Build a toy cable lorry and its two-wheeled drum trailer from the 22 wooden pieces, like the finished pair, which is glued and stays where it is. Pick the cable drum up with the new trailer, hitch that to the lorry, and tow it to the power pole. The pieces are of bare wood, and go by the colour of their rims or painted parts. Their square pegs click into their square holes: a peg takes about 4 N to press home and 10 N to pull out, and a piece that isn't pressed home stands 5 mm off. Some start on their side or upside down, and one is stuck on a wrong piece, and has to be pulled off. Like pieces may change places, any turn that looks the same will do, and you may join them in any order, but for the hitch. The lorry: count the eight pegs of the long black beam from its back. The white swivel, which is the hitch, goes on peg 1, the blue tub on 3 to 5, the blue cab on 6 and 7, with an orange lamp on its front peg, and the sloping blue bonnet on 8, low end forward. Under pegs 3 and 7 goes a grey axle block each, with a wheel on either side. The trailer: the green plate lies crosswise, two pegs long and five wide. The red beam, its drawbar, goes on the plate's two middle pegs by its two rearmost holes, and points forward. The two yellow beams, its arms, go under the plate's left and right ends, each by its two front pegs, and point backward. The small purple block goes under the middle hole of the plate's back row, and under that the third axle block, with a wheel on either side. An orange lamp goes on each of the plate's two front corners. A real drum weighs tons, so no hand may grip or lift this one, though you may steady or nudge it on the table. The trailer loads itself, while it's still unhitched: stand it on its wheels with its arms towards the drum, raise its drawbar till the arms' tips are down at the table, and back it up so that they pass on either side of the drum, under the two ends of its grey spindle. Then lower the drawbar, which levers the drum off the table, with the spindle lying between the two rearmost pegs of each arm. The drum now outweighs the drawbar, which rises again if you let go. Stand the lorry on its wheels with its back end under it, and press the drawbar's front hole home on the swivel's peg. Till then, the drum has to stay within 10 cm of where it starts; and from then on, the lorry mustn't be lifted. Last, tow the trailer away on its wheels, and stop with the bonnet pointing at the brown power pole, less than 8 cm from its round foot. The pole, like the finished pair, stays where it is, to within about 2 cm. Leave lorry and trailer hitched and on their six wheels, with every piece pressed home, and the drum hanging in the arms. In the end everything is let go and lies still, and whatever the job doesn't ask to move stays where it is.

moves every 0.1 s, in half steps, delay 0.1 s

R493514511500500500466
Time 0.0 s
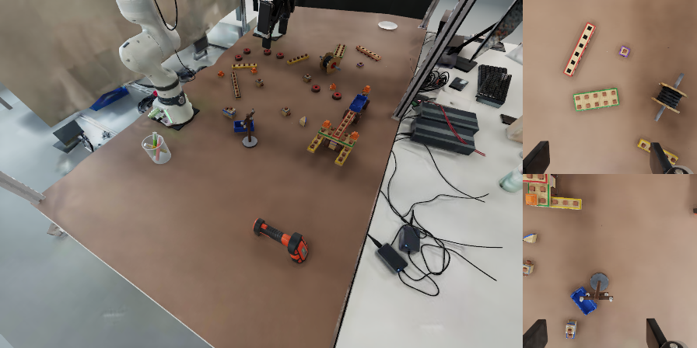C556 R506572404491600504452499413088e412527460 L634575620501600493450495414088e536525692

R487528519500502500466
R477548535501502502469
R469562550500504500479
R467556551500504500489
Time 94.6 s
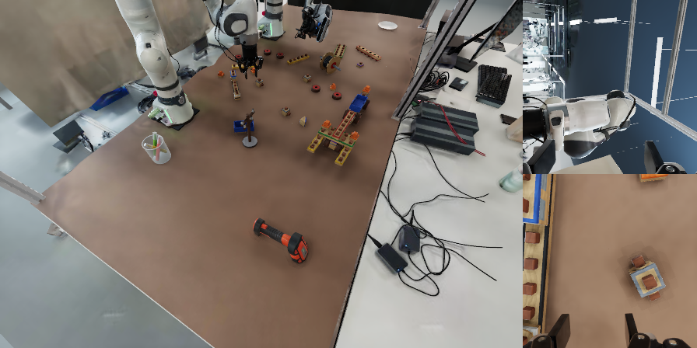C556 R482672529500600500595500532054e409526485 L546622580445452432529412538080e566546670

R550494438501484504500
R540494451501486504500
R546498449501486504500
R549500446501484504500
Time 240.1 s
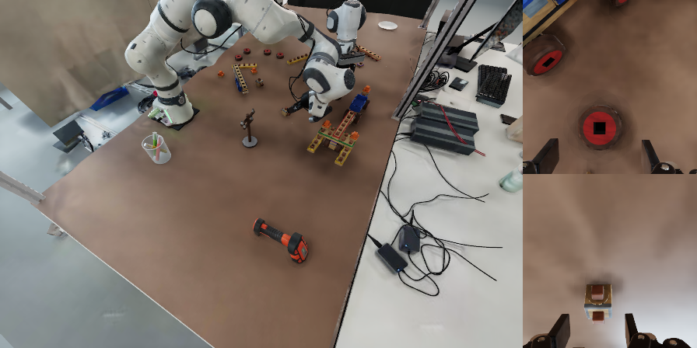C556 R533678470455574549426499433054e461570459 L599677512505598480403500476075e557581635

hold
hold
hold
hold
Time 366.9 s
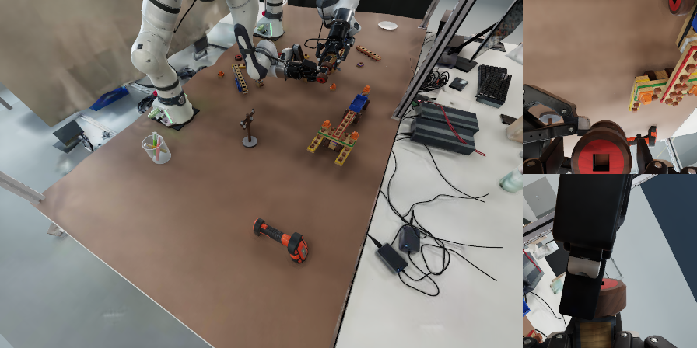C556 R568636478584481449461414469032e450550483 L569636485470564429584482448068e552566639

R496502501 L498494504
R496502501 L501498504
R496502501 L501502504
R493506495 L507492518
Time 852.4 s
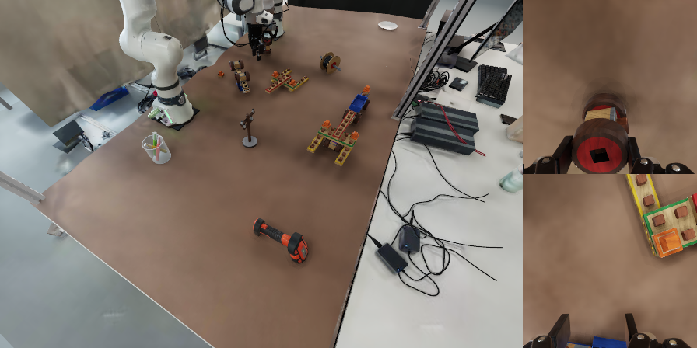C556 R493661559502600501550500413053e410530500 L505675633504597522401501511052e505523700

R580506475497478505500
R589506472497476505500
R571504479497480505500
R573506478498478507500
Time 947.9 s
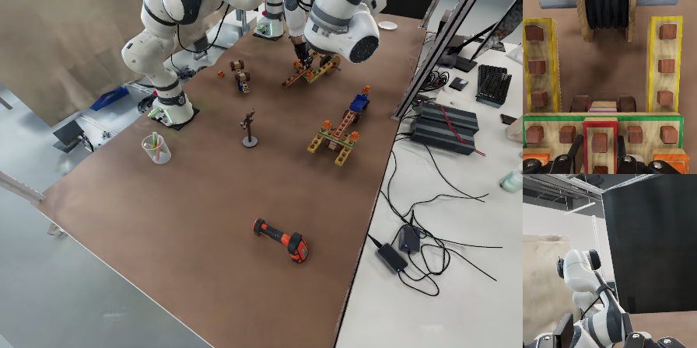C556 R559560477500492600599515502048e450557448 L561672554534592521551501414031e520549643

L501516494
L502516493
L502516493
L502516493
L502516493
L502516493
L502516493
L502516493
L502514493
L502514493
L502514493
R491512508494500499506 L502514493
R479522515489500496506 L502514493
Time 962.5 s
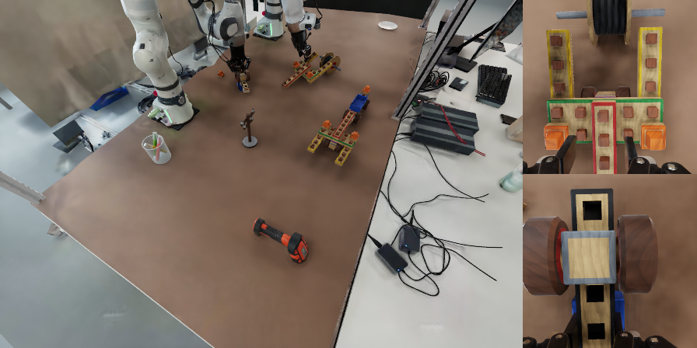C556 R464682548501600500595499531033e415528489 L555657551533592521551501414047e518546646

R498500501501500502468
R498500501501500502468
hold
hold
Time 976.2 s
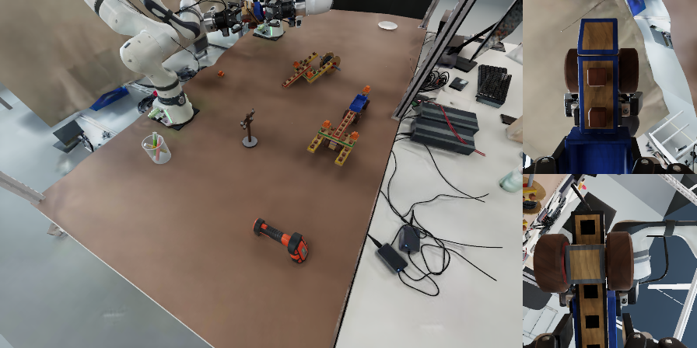C556 R480615579598481490490419557049e342557522 L493613574402518511508581442053e534535662

R478506487 L518500506
R480506485 L519500505
R481504487 L518502506
R488504486 L516502507
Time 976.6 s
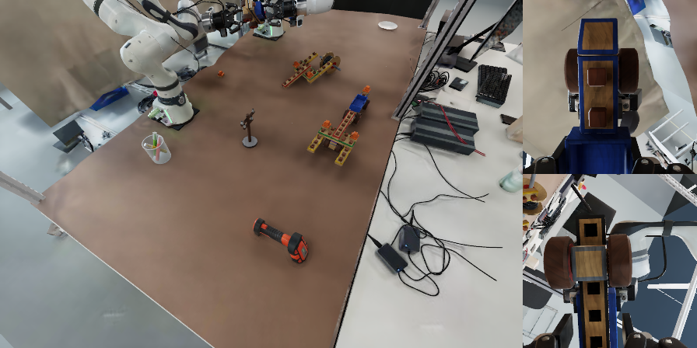C556 R477615579598481490490419557049e341558520 L494612574402518511508581442053e534535662

R493502485 L514504507
R497502484 L514504507
R499502483 L511504507
R499504483 L511504507
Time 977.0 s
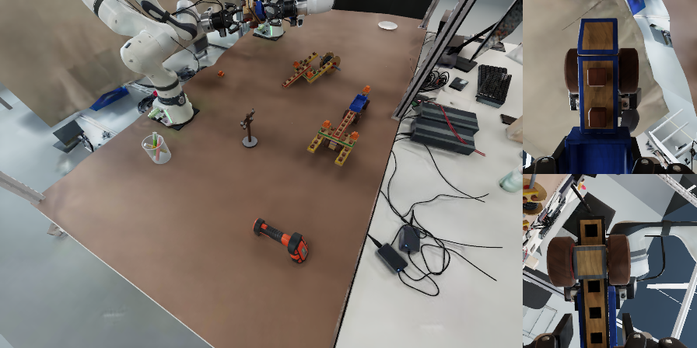C556 R476615580598481490490419557049e341558520 L494612574402518511508581442053e535535662

R500504484 L511504504
R497502487 L507504502
R498502491 L504502499
R497502497
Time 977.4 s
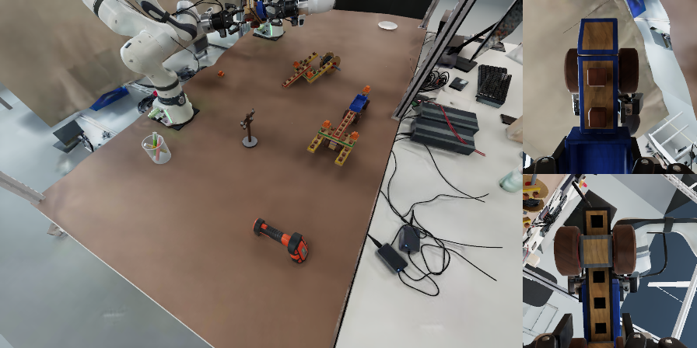C556 R476616578597481489491419557049e340558520 L496612575402518512508581442053e535535662

hold
hold
hold
hold
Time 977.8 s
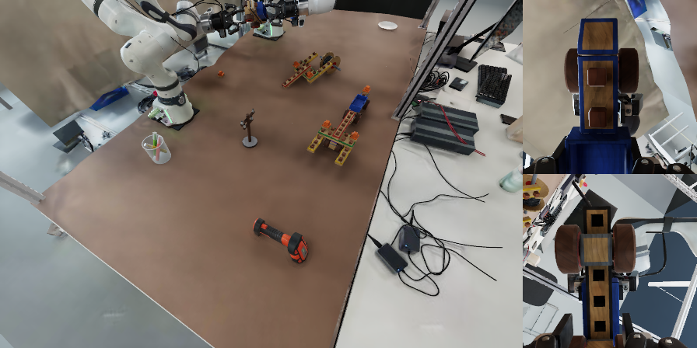C556 R476616578597481488491419557049e340557520 L496613575402518512508582443053e535536662

hold
hold
hold
hold
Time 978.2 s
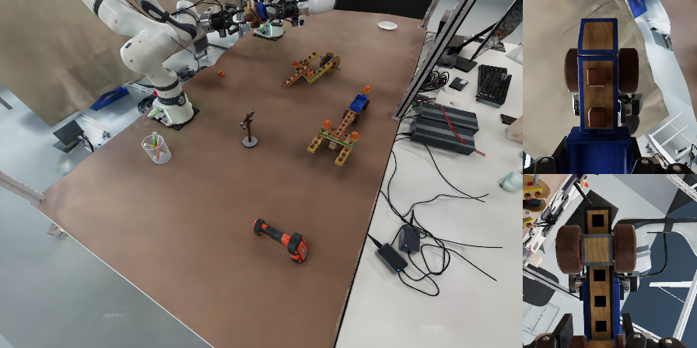C556 R476616578598482488492418557049e341557519 L496612575402518512508582443053e535536662

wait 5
R494500499499500506500
R487502500500500513500
R474506503502500524500
R463506502504500533500
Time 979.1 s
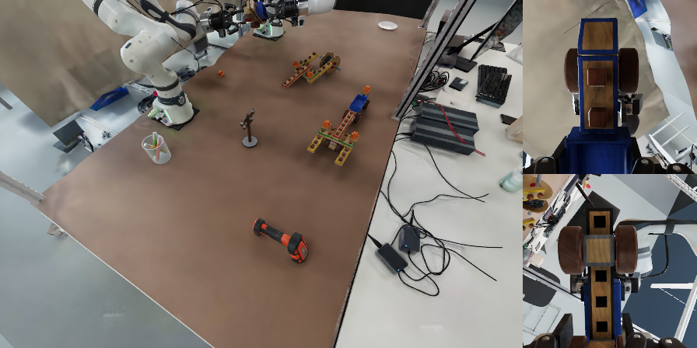C556 R475616578598483488493419558049e341555518 L496612575402518512508582443053e535536662

R453512503506500545500 L497504500493500498490
R446518504508500553500 L495506497487502497490
R443524503509498560500 L492512494475504492490
R441530505509498563500 L489520491465506490490
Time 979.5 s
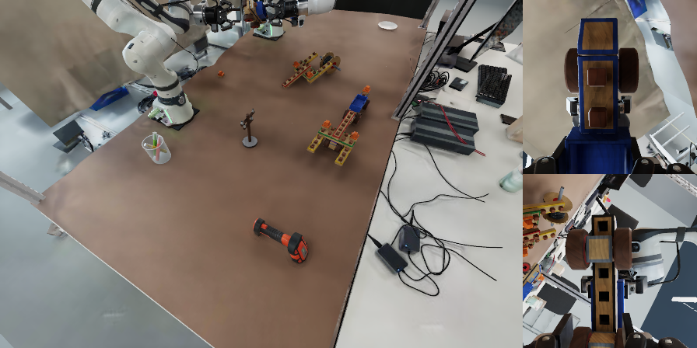C556 R467615579599503487509417555049e347544507 L495612575403518513507580440053e535536662

R440534503508498566500 L488528486454508486490
R439538504505498566500 L486530483447510484490
R438538507507498565500 L486532483443512482490
R438534510507498562500 L486530483442514481490
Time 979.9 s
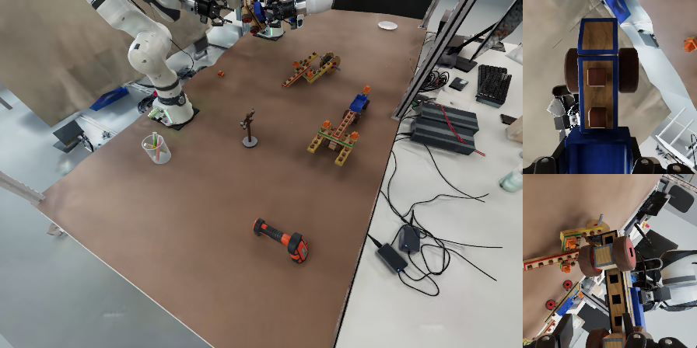C556 R459617579595528487531421552049e356533495 L494615573404525513507568427053e534536661

R436528514507496559500 L486530483442514481490
R436522520509496558500 L487530485442516481490
R435512523511494556500 L489530483443518482490
R438504526514494554500 L489532483443518482490
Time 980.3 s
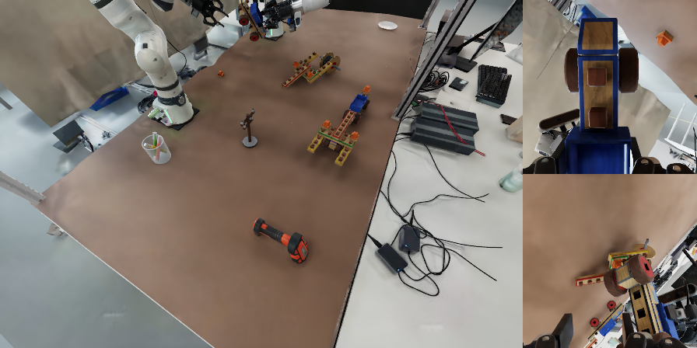C556 R449623578582556486554433551049e364528487 L491619571407535513505547412053e532535662

R439498530514496551500 L489532483445520481490
R440494532515496550500 L489532483445520481490
R440492532515496550500 L489532483445522481490
R442490533515496550500 L489530483445524481490
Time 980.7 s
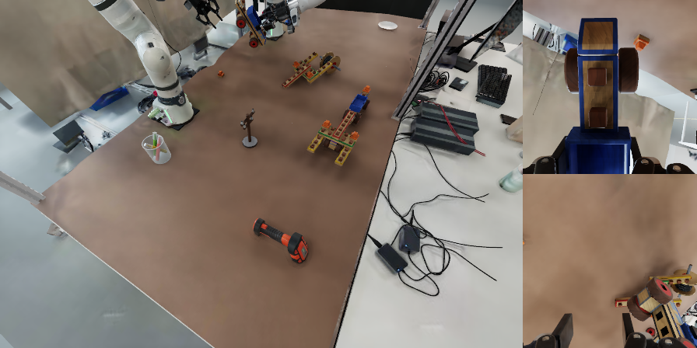C556 R438626579560579488573452548049e367526481 L488624568412546513497521402053e530534662

R443490532517496551500 L490530485445526481490
R444490533517498551500 L490530485445526481490
R443488532515498550500 L492530484446528482490
R443488532515498550500 L492530484448528481490
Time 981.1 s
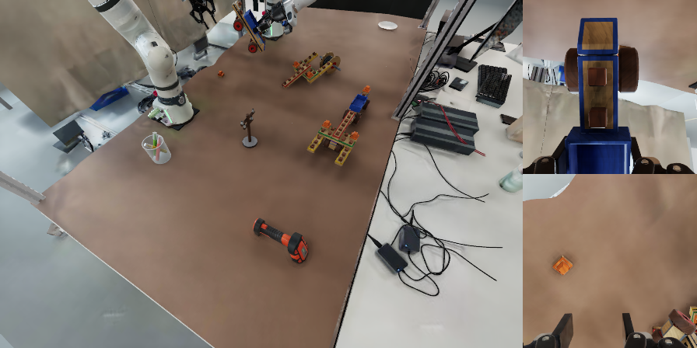C556 R428628580536593492584471547049e370525478 L486627566417555512484498401053e528534663

R446486529513500547500 L493532485449530480490
R449484527512500545500 L493530485451532481490
R458482525511500538500 L493530485451532481490
R466482525510500534500 L492528484451534481490
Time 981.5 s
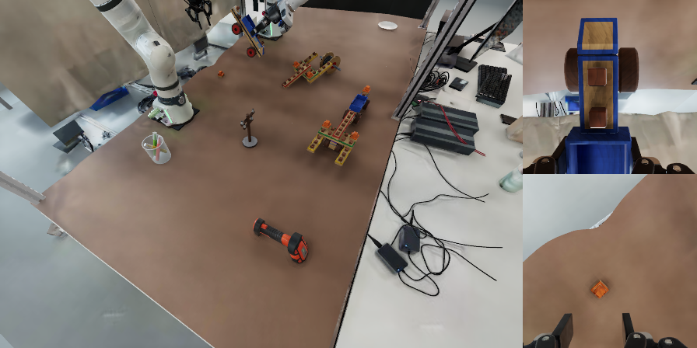C556 R419630582513599495588491546049e373524477 L484632564423563512468479408053e526534663

R477480522509500526500 L493528482451534481490
R484478521508500519500 L492528484453536482490
R495476519507502512500 L493528485453538482490
R503474519507502505500 L494530484455538480490
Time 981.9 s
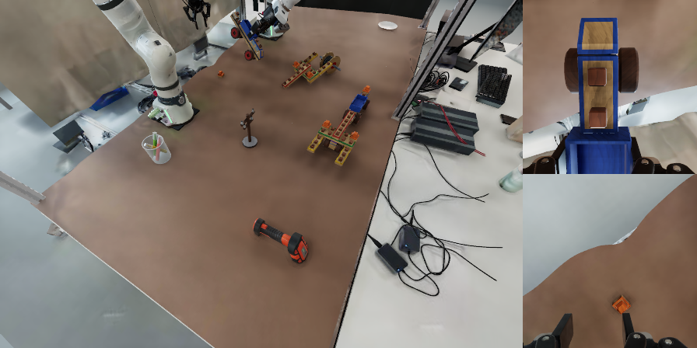C556 R415631583501600497589501546049e376524478 L482635562430570511453466419053e524534662

R507474518507502502500 L493530482455540480490
R508474516507502499500 L493530482458540481490
R508474516507502499500 L493532482458542481490
R510474515507502499500 L493532480459542482490
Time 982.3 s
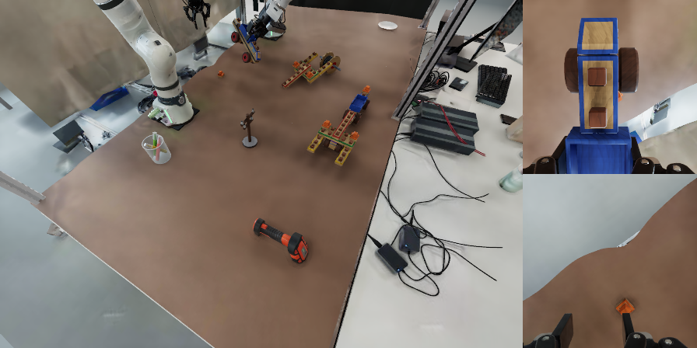C556 R414630583499600497589502546049e376524478 L479639560439579510434456439053e522534662

R509476514507502499500 L493534480461544481490
R506482508 L492536478463544481490
R504490502 L492538478463546481490
R502496499 L489538475465546483490
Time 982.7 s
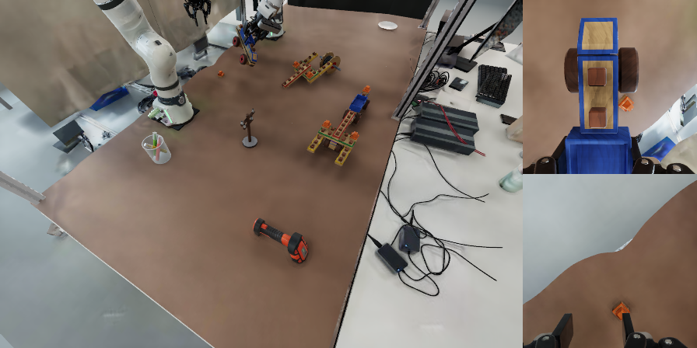C556 R415628585499600500589501546049e377524478 L478641559447584509421454459053e520534662

L491536474467546483490
R499500496 L490536472467548483490
R499502496 L490534469467548483490
R501504494 L489534468469550482490
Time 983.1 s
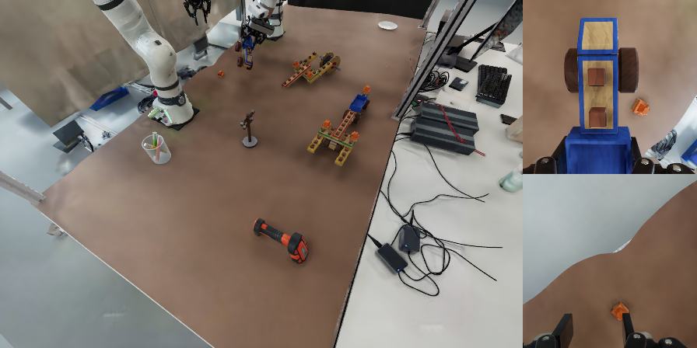C556 R415627585499600500589501546049e376524477 L476646557456589508411458484053e519535660

R501504494 L489532468470550483490
R501504494 L489532468472552482490
R500504497 L487532466473552483490
L486532467475552482490
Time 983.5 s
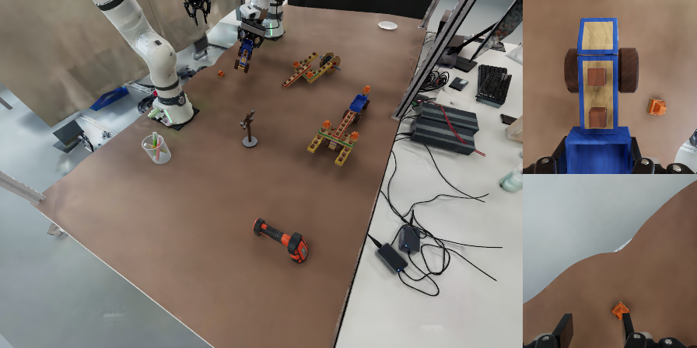C556 R415627585499600500589501546049e376524477 L474650555466594507407466511053e517536658

L486532467476554484490
L484532469477554482490
L483532467479554484490
L483532467480554483490
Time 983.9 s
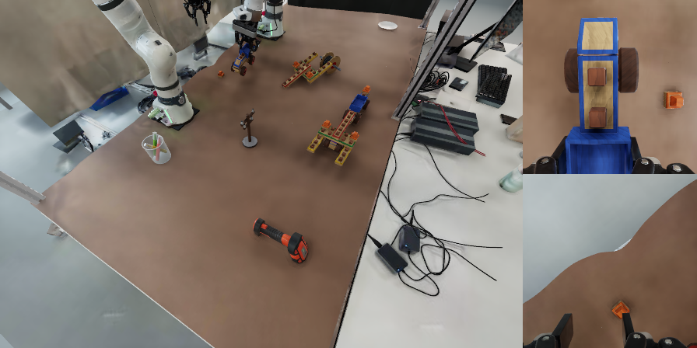C556 R415627585499600500589501545049e376524477 L473653553477597506410476536053e515538655

L483532467483556483490
L483532467483556483490
L482532466486556483490
L482530466486556483490
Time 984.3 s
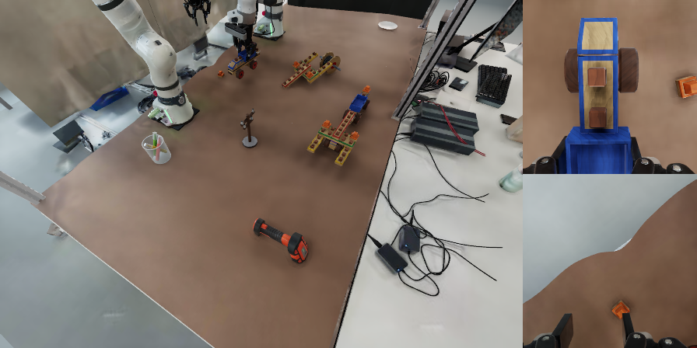C556 R415627585499600500589501545049e376524477 L471658551488599504422488562053e512541652

L483532467489554483490
L484534469490554485490
L488542473493542488490
L492544478495532491490
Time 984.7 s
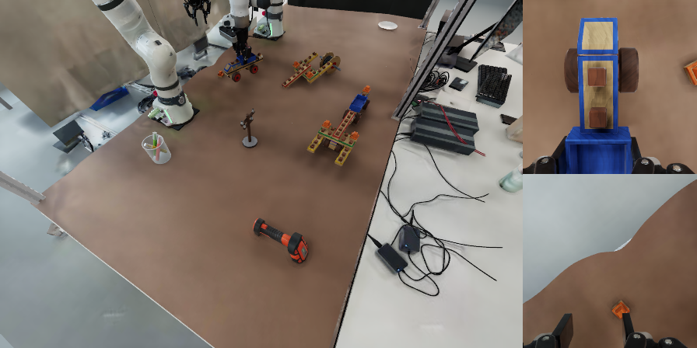C556 R415627585499600500589501545049e376524477 L469661549496600502436496577053e510544649

L495544481496522495490
L497538481495518497490
L499530480495516497490
L497524481494512499490
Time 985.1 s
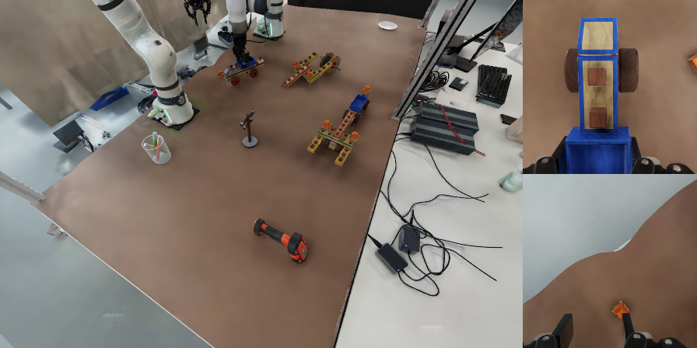C556 R415627585499600500589500546049e376524477 L468667548500600503443497582053e509547646

L497522484494510499490
L497524484494510499490
L498526486494510499490
L497522484494510499490
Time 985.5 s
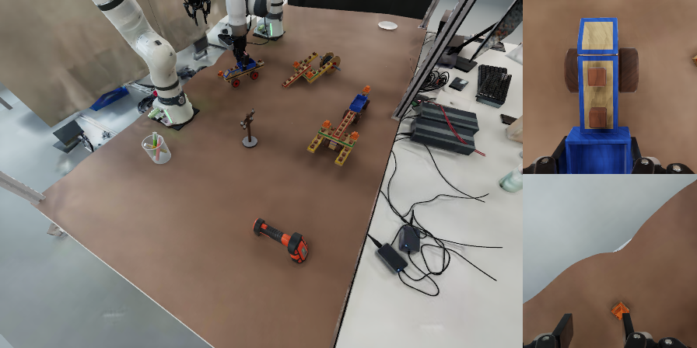C556 R415627585499600500589500546049e376524477 L468669548500600503444497583053e508548645

L497516484494508499490
L497510484494508499490
L497506484493508501490
L498506486493508501490
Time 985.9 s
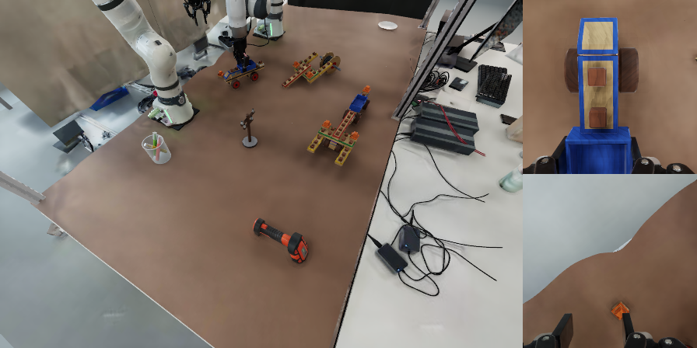C556 R415627585499600500589500546049e376524477 L468671548500600503444497583053e508549644

L497506487494508499490
L499506493496508498490
L499506496
L499504498
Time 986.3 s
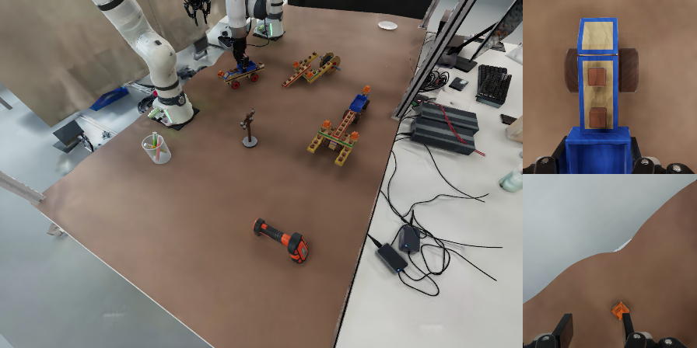C556 R415627585499600500589500546049e376524477 L468671546500600501446499584053e508549644

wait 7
L501502502
L501504502
L501506502
L501508502
L501510502
L501510502
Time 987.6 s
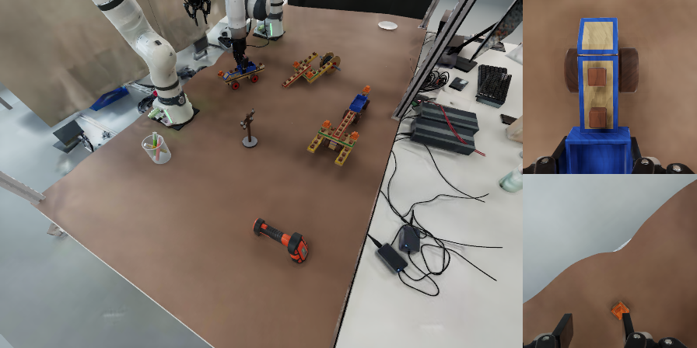C556 R415627585500600500589500546049e376524477 L468672546501600501447500585053e507549644

L500512500
L498510501
L498510501
L500510503
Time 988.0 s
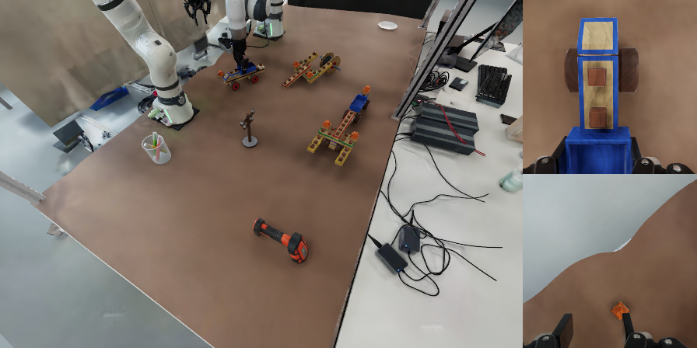C556 R415628585500600500589500546049e376524477 L468673546501600500447500585053e507550643

L501512502
L501512502
L501512502
L501512502
L501512502
L501512502
L501510502
L501510502
L501510502
L503496500
L505480496
L517474470
L531468443
L532468442
L535466429
L535466426506500501490
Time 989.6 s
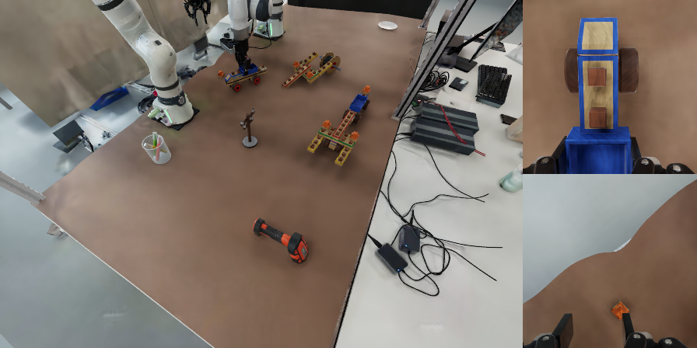C556 R415628585499600500589500546049e376524477 L472671539501600498447502585053e508552642

L536464418507502502490
L536462412507502502490
L538462408507502502490
L537462407507502502490
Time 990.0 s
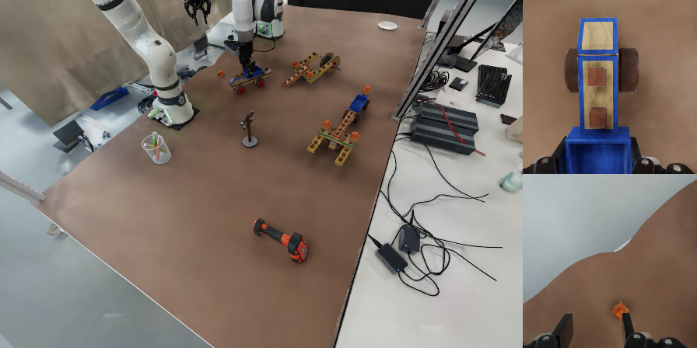C556 R415628585499600500589500546049e376524477 L478669528501600498447502585053e509558637

L534462406505502503490
L529464413505502503490
L524466423507502505490
L514470444507502505490
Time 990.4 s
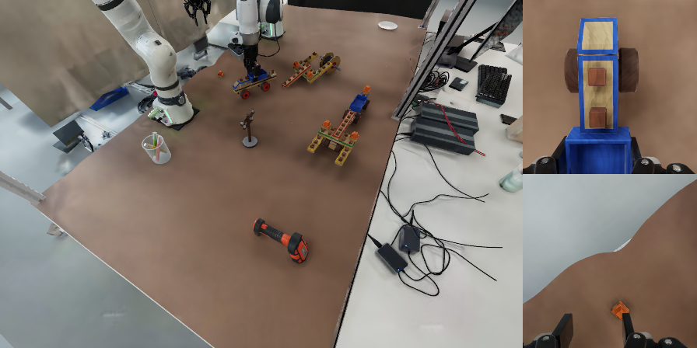C556 R415628585499600500589500546049e376524477 L485667516502600498448503585053e510568631

L505486462505500506490
L499500477505500506490
L497506487507500505490
L496504493505502503490
